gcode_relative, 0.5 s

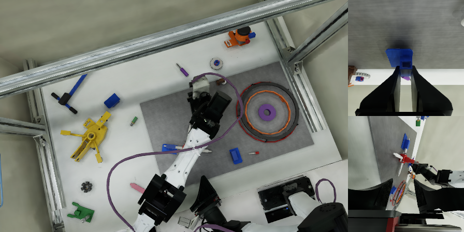R 132 -12 84, 88 27 -40, 37 16 91, 63. L 428 -78 46, 71 1 -70, -1 100 0, 17. Camera 233 70 956, 18 -5 -98, -28 -96 0

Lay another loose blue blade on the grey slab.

T1 G91 G1 X0.0 Y0.0 Z0.0 A0.0 B0.0 C0.0 S63.6
T2 G91 G1 X0.5 Y0.6 Z-9.6 A-0.2 B0.1 C-0.1 S0.0
